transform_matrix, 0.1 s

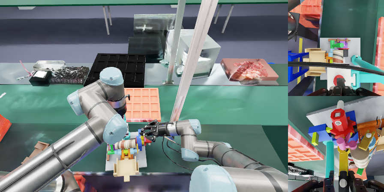R 399 44 175, 14 87 -47, -99 16 1, 30. L 341 142 329, 0 0 -100, 99 14 0, 1. Camera -59 10 974, 68 4 -73, 5 -100 0
right matrix: -0.077 -0.988 0.135 0.399 -0.460 0.156 0.874 0.044 -0.885 0.005 -0.466 0.175; gripper: 0.030
left matrix: -0.141 0.990 0.000 0.341 0.990 0.141 -0.004 0.142 -0.004 -0.001 -1.000 0.329; gripper: 0.001

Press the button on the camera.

right matrix: -0.223 -0.962 0.158 0.422 -0.425 0.242 0.873 0.048 -0.878 0.127 -0.462 0.172
